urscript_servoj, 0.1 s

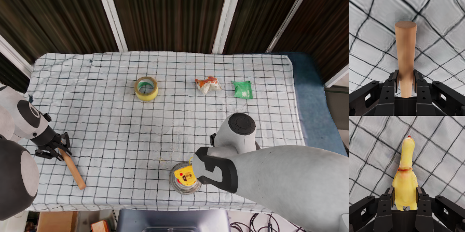R joints 13 15 -4 -147 4 163 18, 440 -184 31, 0 0 -100, -84 -54 0, 32. L joints -2 30 29 -123 -24 120 -40, 407 432 30, -34 -29 -89, 63 -77 1, 23. Camera 222 -25 866, 41 3 -91, 5 -100 -1
servoj([0.2254, 0.2590, -0.0679, -2.5735, 0.0631, 2.8364, 0.3153]) # right
rq_move(158) # right
servoj([-0.0389, 0.5318, 0.5060, -2.1391, -0.4145, 2.0969, -0.7006]) # left
rq_move(186) # left

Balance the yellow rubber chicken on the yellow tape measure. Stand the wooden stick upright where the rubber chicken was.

servoj([0.2565, 0.0717, -0.0824, -2.6378, 0.0139, 2.7071, 0.3774]) # right
rq_move(255) # right
servoj([-0.0447, 0.4258, 0.5069, -2.1818, -0.4041, 2.0424, -0.6063]) # left
rq_move(255) # left
